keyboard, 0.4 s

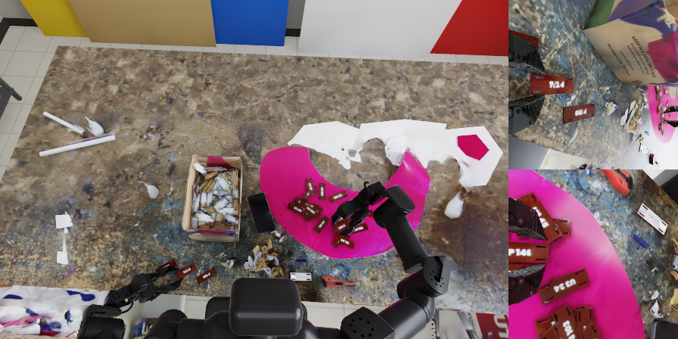R 339 1261 305, -31 90 -31, -52 11 85, 36. L -290 1269 127, 71 58 39, 49 0 -87, 29. Camera 1280, 0 91 41, 100 0 0

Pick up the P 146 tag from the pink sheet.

R> d14 f2 w7 L> s1 z10
